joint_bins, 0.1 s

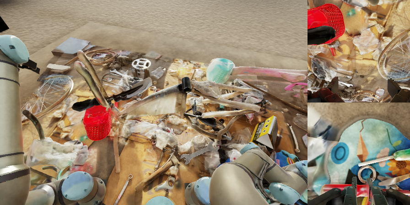R joints -148 -75 -141 -57 94 -38, 58 -611 87, 2 8 -100, 33 94 8, 20. L joints 110 -107 81 -90 -99 17, 378 529 564, 46 0 -89, -1 100 0, 88. Camera -121 -48 960, 65 2 -76, 4 -100 1

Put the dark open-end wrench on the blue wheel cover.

131 128 132 127 124 127 57 128 128 128 128 128 128 255
